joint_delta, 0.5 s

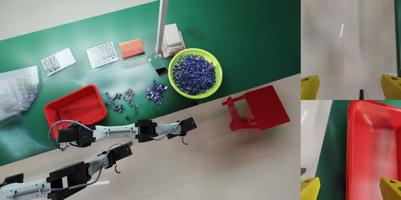R joints 72 140 140 -55 3 -31, 196 345 163, 23 55 -81, 94 10 34, 68. L joints 81 97 93 -57 -8 0, 38 648 221, -7 51 -86, 99 -7 -13, 69. Camera 65 -40 956, 19 -8 -98, -37 -93 0

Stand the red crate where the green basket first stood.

R503495514494507503501 L500500500500500500499
